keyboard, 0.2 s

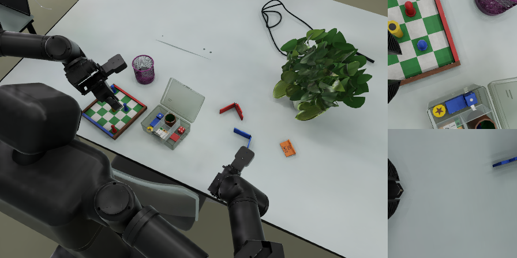R 138 1183 464, 20 94 27, 81 0 -59, 21. L -282 1109 770, 27 95 14, 53 -2 -85, 30. Camera 1236, 0 86 51, 100 0 0

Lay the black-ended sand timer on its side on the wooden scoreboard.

R> a19 r19 w11 q1 j4 x8 L> d14 s16 i1 e2 l2 x1
